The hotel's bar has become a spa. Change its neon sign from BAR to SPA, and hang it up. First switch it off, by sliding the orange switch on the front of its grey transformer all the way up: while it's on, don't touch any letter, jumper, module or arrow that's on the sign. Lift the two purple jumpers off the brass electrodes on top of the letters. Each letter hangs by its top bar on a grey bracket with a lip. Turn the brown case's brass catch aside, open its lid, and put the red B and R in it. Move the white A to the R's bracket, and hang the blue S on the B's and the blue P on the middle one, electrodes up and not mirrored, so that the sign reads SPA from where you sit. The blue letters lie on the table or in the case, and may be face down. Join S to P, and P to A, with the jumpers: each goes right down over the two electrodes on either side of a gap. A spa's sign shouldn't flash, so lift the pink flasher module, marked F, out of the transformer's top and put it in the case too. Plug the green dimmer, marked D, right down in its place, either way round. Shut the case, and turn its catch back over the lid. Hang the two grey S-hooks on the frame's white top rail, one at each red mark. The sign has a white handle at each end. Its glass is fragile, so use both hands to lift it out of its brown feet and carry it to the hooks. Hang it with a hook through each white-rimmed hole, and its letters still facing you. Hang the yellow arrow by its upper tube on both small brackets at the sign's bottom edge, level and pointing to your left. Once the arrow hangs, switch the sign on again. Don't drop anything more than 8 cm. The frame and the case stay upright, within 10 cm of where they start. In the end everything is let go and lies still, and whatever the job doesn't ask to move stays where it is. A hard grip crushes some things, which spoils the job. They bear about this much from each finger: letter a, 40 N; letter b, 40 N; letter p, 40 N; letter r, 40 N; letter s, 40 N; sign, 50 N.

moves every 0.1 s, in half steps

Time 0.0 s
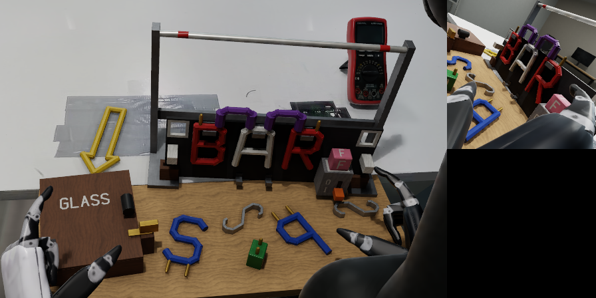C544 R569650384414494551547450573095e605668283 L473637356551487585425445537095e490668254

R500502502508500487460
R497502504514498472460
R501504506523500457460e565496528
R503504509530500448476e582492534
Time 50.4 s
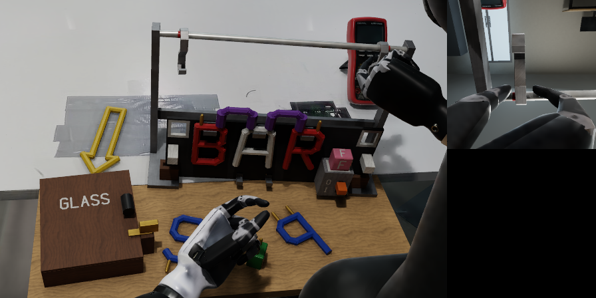C544 R576618429495501600400497495024e650625348 L531635365576436509508522597015e466667282

R502498502500500500505
hold
hold
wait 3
R502498488
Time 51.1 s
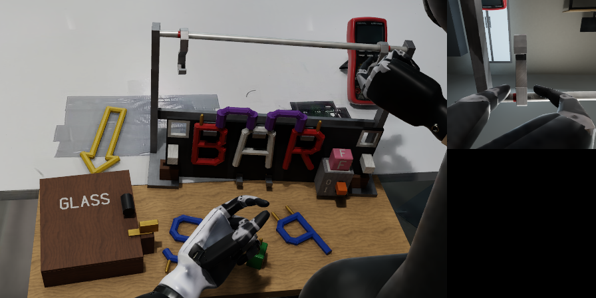C544 R576618429495501600400497495026e650624348 L531635365576436509508522597015e466667282

R503498478
R505500456
R507504442
R498508459484502516500
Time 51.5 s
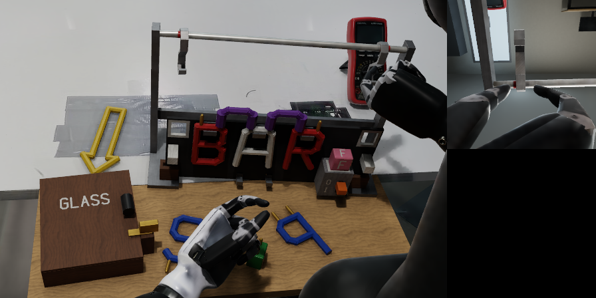C544 R577618421494503600400495495026e652625345 L531635365576436509508522597015e466667282

R490508484469502532500
R478502499461502543500
R470500498456500548500
R466498497456498550500
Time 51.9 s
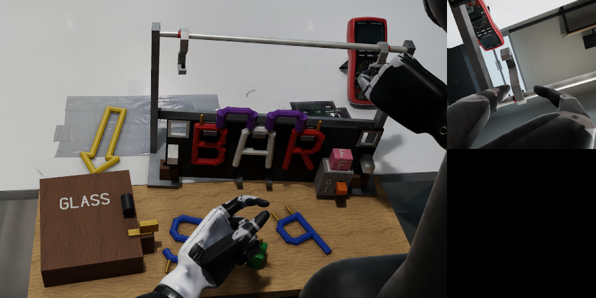C544 R574619421491530595406465502026e649629345 L531635365576436509508522597015e466667282

R464496497456500550500
R460500494456500550500
R456498494456500550500
R457502492456500550500
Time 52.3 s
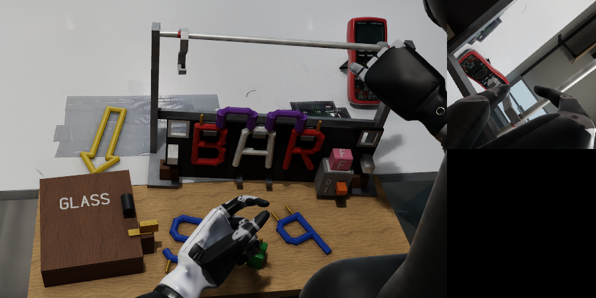C544 R567620420476554581424438519026e642635346 L531635365576436509508522597015e466667282

R457502492456500552500
R457508490454500552500
R457510490452500549500
R456512485452498549500
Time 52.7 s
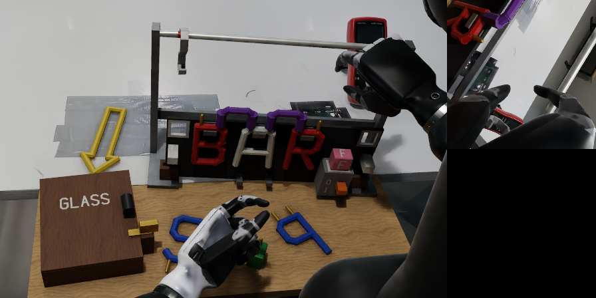C544 R559620418454564561449424541026e632641347 L531635365576436509508522597015e466667282

R454514483454500550500
R456518481452500549500e420556480
R453520477452498551500e411558473
R453524475452500553500
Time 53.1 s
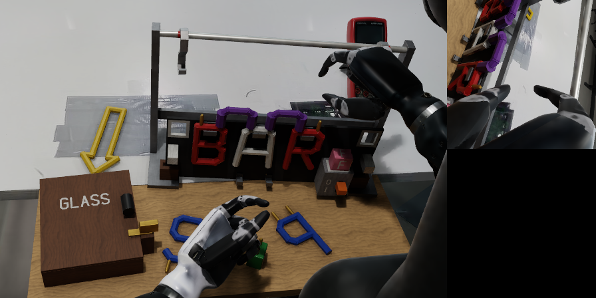C544 R552623415432561541475428565026e619650344 L531635365576436509508522597015e466667282

R454528471450498553500
R464528472455498546500
R469526475462500539500e408542454
R477520480472500528500e411534458
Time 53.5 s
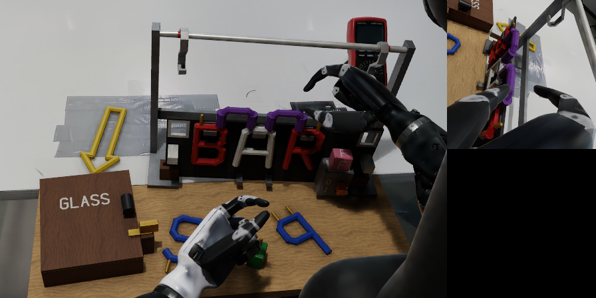C544 R547627412417549527492443582026e607657338 L531635365576436509508522597015e466667282

R476516482478498523500
R486510488490498511500
R497506495e481506491
R498504498e487502494
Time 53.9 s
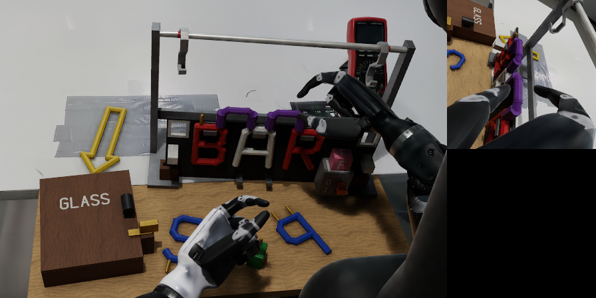C544 R545628410413543523497449586026e599659334 L531635365576436509508522597015e466667282

R496502497
R498504498
R498504498
hold
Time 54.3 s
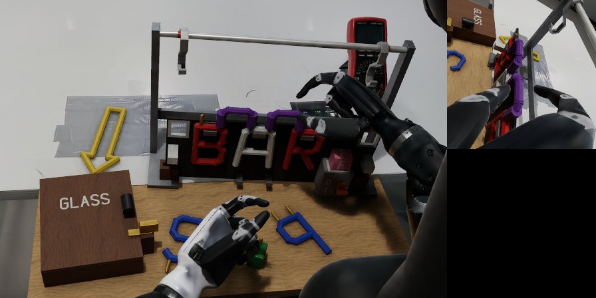C544 R545628409412543522497449586026e598659334 L531635365576436509508522597015e466667282

hold
hold
hold
R495508503502500498491
R489516508502500498491
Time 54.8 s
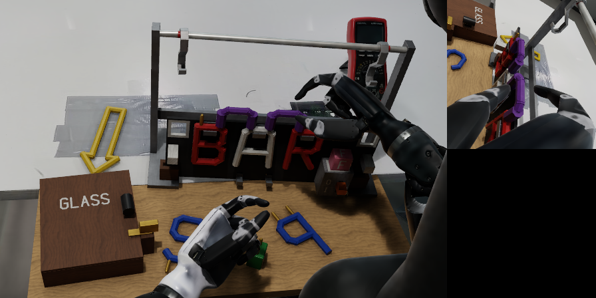C544 R544630410413544522496449586024e597660334 L531635365576436509508522597015e466667282

R488518510502502498500e470504487
R489514506e466504487
R488510502502500502500
R489512504
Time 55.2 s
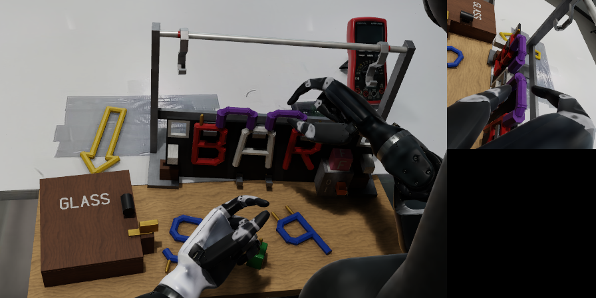C544 R542632411413544523496448585022e593660332 L531635365576436509508522597015e466667282

R493512509
R493510509
R495506505e482500497
R497500504e484500498
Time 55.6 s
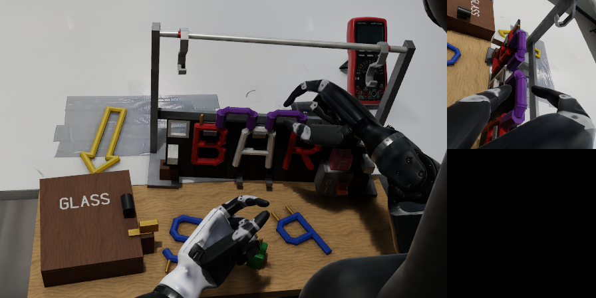C544 R541634412413544524496447585022e592660331 L531635365576436509508522597015e466667282

hold
hold
hold
hold
R500500500500500500481
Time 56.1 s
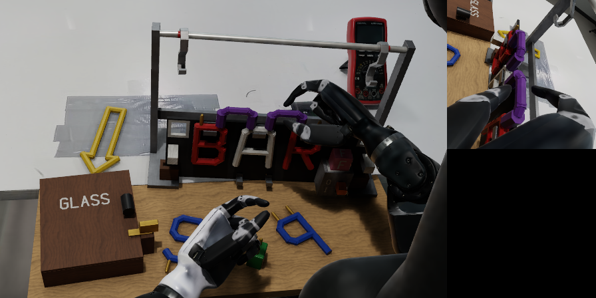C544 R541634412413544524497447585016e591660331 L531635365576436509508522597015e466667282

R500500500500500500481
R500500500500500500494
R500500500500500500494
R500500500500500500494
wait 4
R500484500
R498468498
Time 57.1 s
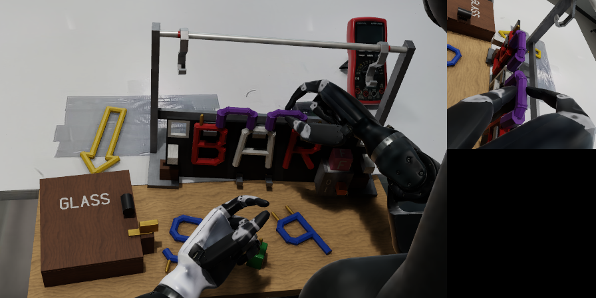C544 R541634412413545523496449586010e591660332 L531635365576436509508522597015e466667282

R500460500
R500452500
R530458500504510501494
R561460499504522501494e484500498
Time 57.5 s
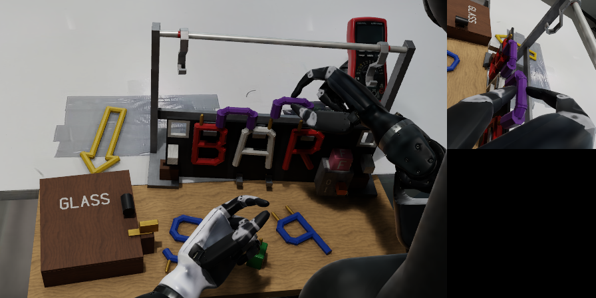C544 R544627412415545527500448585010e590659334 L531635365576436509508522597016e466667282

R603468501502530500494e494504489
R622470498501530504495
R637486504502532502495
R646500510502532500495e532508491
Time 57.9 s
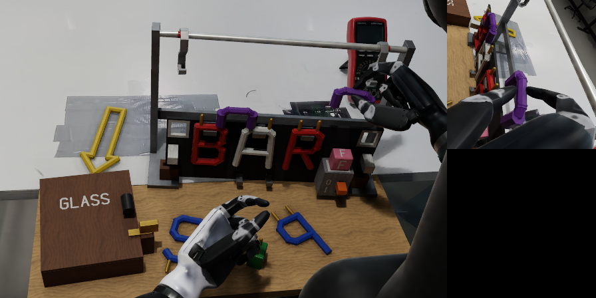C544 R564622412420543542516447584010e592660333 L531635365576436509508522597016e466667282

R645522520500532500495e526510486
R638534527500530500495
R626554539500530500495
R622572549498532500495e525510481
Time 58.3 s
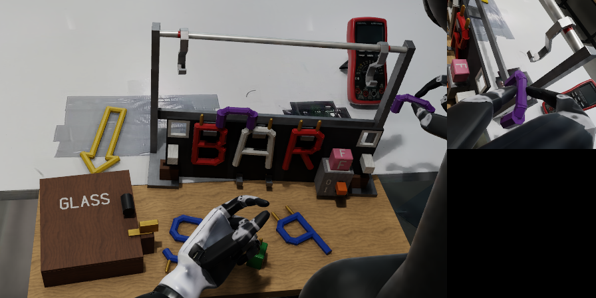C544 R594629419433543560535447577010e598661330 L531635365576436509508522597016e466667282

R588592562498530502495e502506486
R560602572498530502495
R517614577498524502495
R492616582498520502495
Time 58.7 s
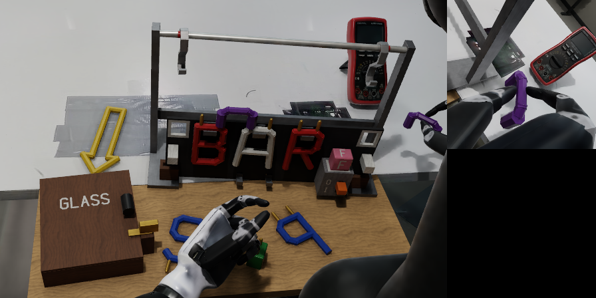C544 R606650433447543573550447568010e597662330 L531635365576436509508522597016e466667282

R471600574497514504495
R459578569500512502495
R464550551502508502495
R468530538
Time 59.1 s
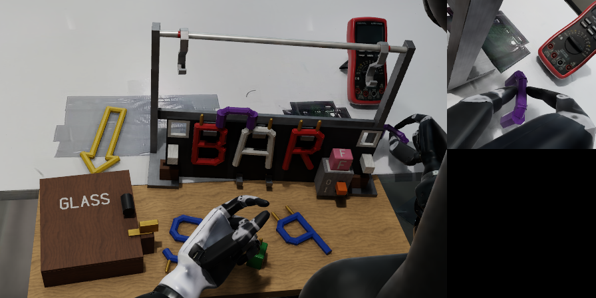C544 R601666443452544576556449565010e593659335 L531635365576436509508522597016e466667282

R485510520
R494494511
R503490505
R504492503
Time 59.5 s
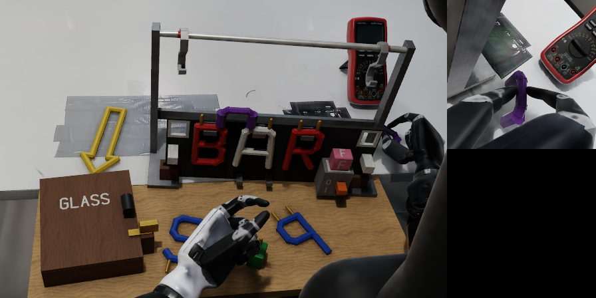C544 R598668446451543576556449565010e593658337 L531635365576436509508522597016e466667282

R504494503
R504492503
R502494502
R500496502
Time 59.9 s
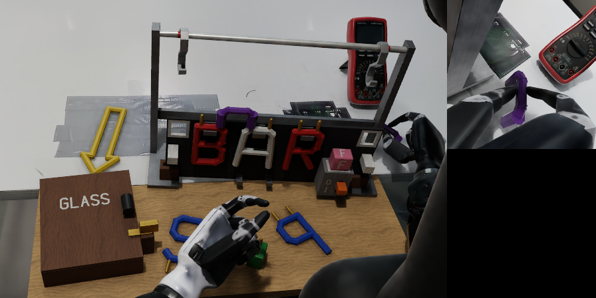C544 R599667446452543576557449565010e593657337 L531635365576436509508522597016e466667282

hold
hold
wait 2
R504508501500502498495
R506514501499502496495
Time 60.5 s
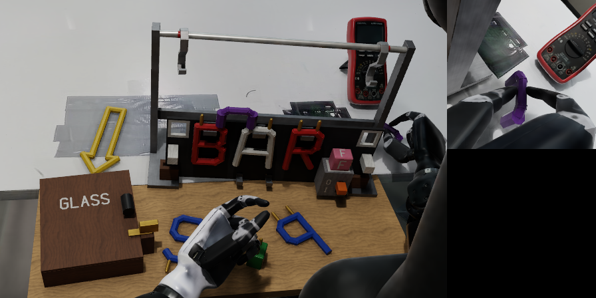C544 R599668446453543577557448564010e593657337 L531635365576436509508522597016e466667282

R504518499499500496495
R504512501
R504516499
R502518498
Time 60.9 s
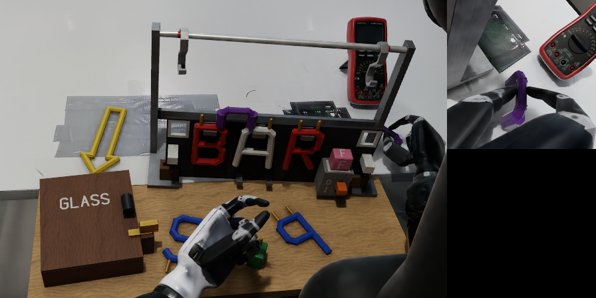C544 R600670446454544577556447564010e594657338 L531635365576436509508522597016e466667282

R500518498
R500514498
R500508498
R500506498
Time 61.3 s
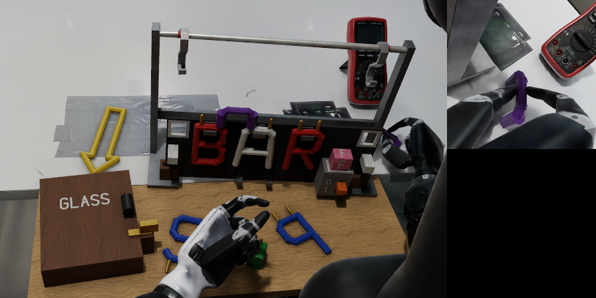C544 R600671446454543577556446564010e595657338 L531635365576436509508522597016e466666283

R500506498
R500506498
R500506498
R500504498
R500504498
hold
R500500500500502500522 L499500506504498515509
R498500500500502500522 L498498512510496530509
R498500500498500500514 L490488527517492549506
L486482538521488560500
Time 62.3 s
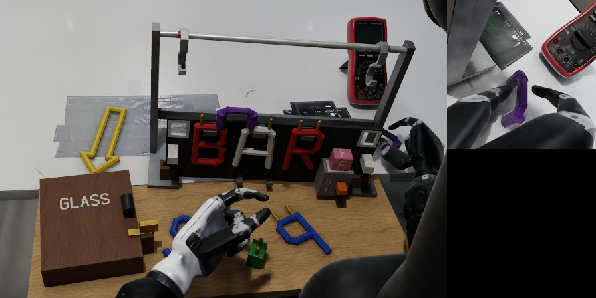C544 R600671446454544577556447564022e594657337 L531635369589456509498517599021e460663288

R499494492 L480472550525488564500
R500488486 L480468554524488566500
R502472470 L477464561526488567500e420412601
R504460458 L476462563526488567500e424396606
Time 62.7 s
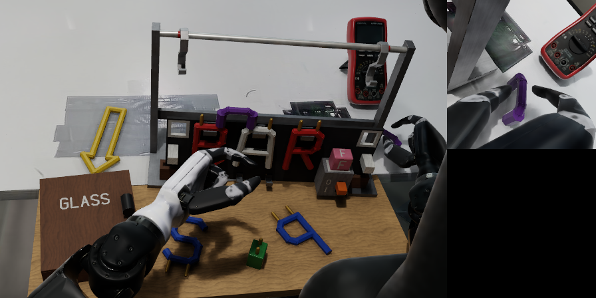C544 R600667443454544577555447564022e593659335 L527631379599497514486499599021e447650304

R504472470e502516470 L478468567526490571500
R506492487e508508485 L478468569526490569500
R505504495 L477472571526490571500
R506500499 L477472573528488573500e488256624
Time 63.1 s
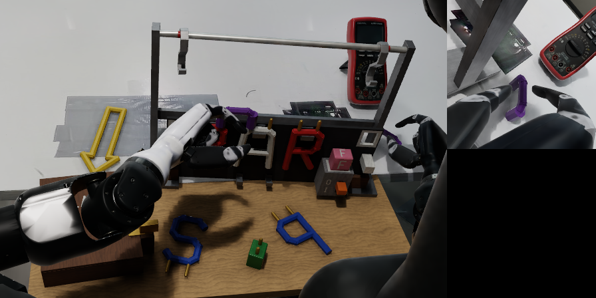C544 R600665440454544577555447564022e593660332 L524629392590537524484478596021e437617327

R504500499 L481478572527488575500e533260616
R504498499 L483480574531488577500
R504498499 L488484569530490573500
L501488559526494567500e624334579
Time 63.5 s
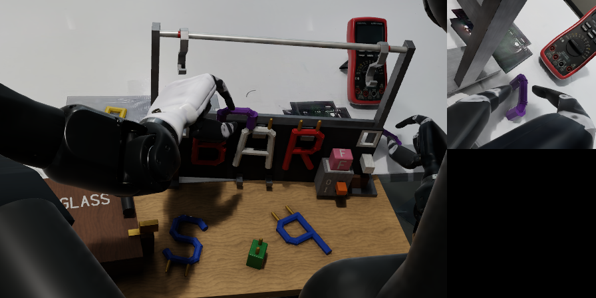C544 R600665440454544577555447564022e593661331 L520629404562568538490458590021e446582344

L508490540519498547500
L513494524514500530500
L506500511506500513500
L506502503503500507500
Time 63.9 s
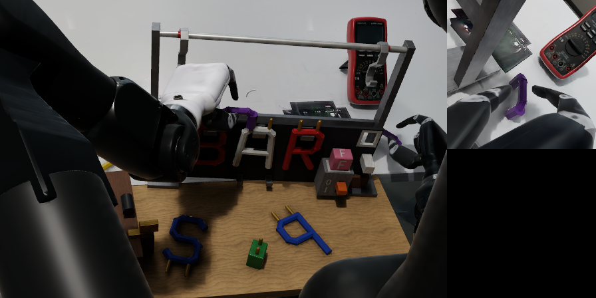C544 R600665440454544577555447564022e593661331 L521629408549575544497451587021e459570351

Le512490504
L504498501
L504498501
L504498501
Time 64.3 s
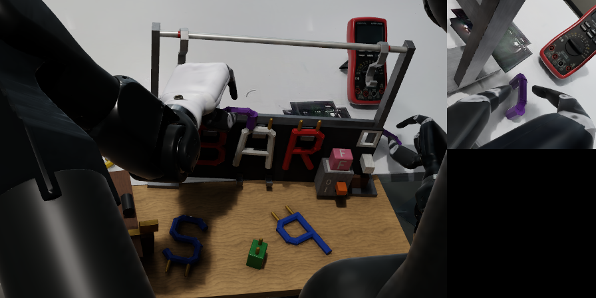C544 R600665440454544577555447564022e593661331 L521629408548575545497450587021e460569351

hold
hold
hold
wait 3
L503510505
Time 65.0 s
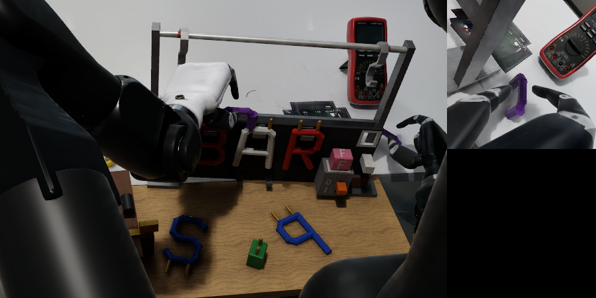C544 R600665440454544577555447564022e593661331 L521629408548575545497450586021e461569351

L506516511502500500500
L508520511
L507522507502500500500
L505518505
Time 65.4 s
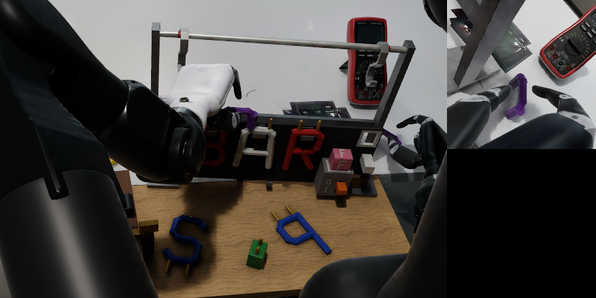C544 R600665440454544577555447564022e593661331 L523631411548574547497448586021e462572353

L503518505
L501516506
L503516507
L504516503
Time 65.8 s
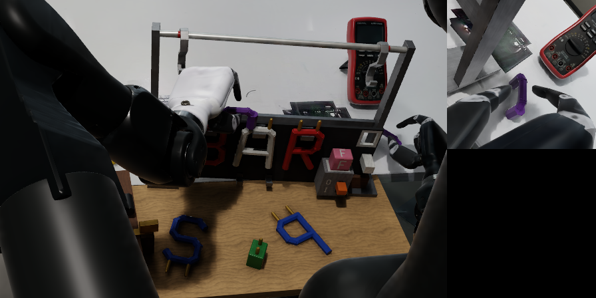C544 R600665440454544577555447564022e593661331 L523633412548574547497448585021e463574354

L504512499
L500508498
L500504498
hold
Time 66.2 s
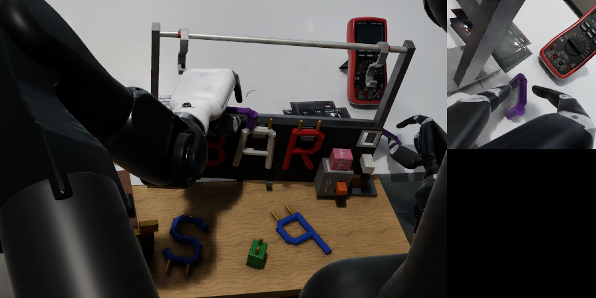C544 R600665440454544577555447564022e593661331 L523634412548574547497448585021e463575354

hold
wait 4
L498500500500500500476
L498500502500500500476
L498500502500500500493
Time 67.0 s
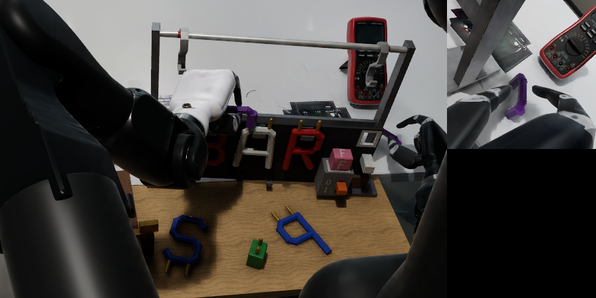C544 R600665440454544577555447564022e593661331 L523634412548574547497448585010e463574354

L500500500500500500493
L500500500500500500493
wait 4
L500486500
L498472498
L496460499
L498456502e517442492
L486464502508504489493e494470489
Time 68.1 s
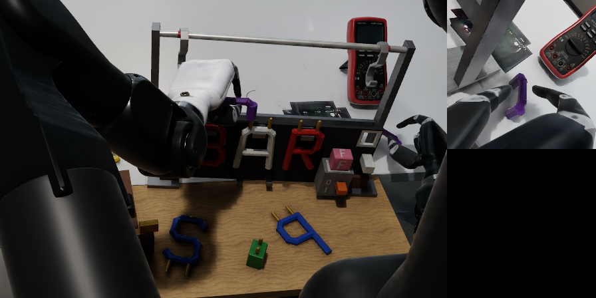C544 R600665440454544577555447564023e593661331 L523628412550573546497448585010e462571352

L475472502517512480493
L428488506527514468493
L383502509532512462493
L350528514529502470493
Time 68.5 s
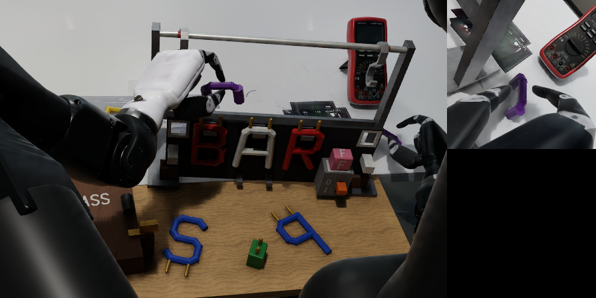C544 R600665440454544577555447564023e593661331 L512623412571550550496432573010e449581346

L344542517527494480493e409620430
L352552518522488491493
L353564521514482500493
L369570521507478507493
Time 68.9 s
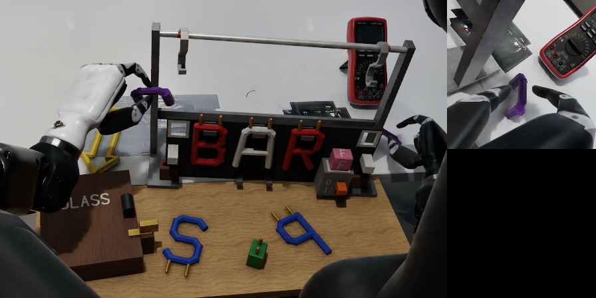C544 R600665440454544577555447564023e593661331 L486632416570538561488423562010e437599336

L377568524502476510493e481572463
L384574529494472515493e487566468
L382582533487468516493
L395590537477468519493
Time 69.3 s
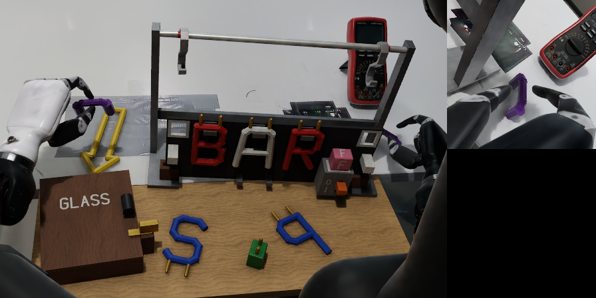C544 R600665440454544577555447564023e593661331 L462646422552548571484424563010e436610331

L415594542469470518493
L445586542467476515493e523540509
L458578540468478511493e528540512
L471556530477482505493
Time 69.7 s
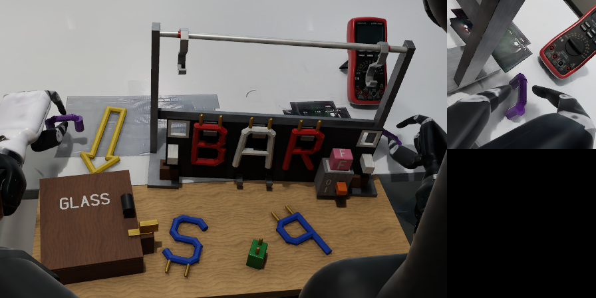C544 R600665440454544577555447564023e593661331 L451662430536567565479438575010e440616333

L485540522483490504493
L498520512491496503493
L503506507
L504500503
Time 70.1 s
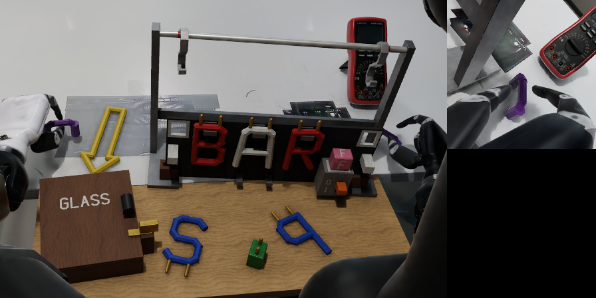C544 R600665440454544577555447564023e593661331 L449666432532571563478441578010e442618335

L504502503
L504502503
L504502503
hold
hold
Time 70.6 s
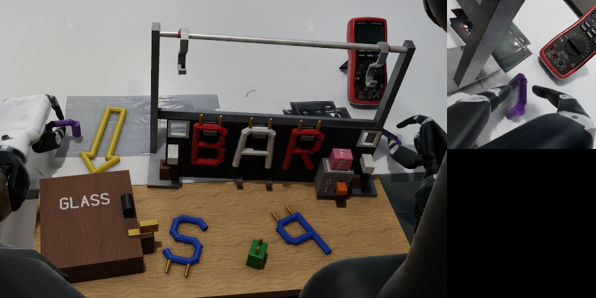C544 R600665440454544577555447564023e593661331 L449667432532571563478442578010e442618335

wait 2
L502506500
L502512500
L502516500
L502514498
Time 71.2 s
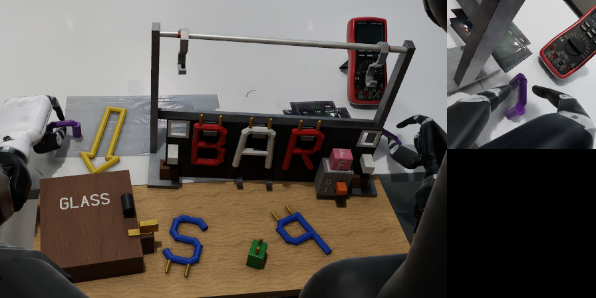C544 R600665440454544577555447564023e593661331 L449668432532571563478441578010e444619336

L502514498
L500514498
L500516498
L500512498
